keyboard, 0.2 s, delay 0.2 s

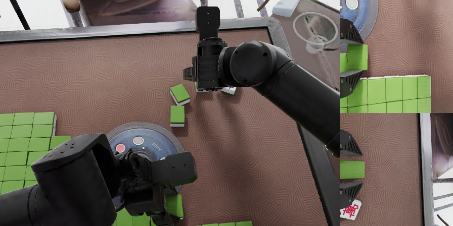R 88 710 513, -2 86 51, 100 0 3, 50. L 4 720 169, 35 94 3, 9 0 -100, 49. Camera 752, 0 87 49, 100 0 0

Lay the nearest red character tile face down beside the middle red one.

R> f4 x13 L> a1 r1 s1 k4 z15
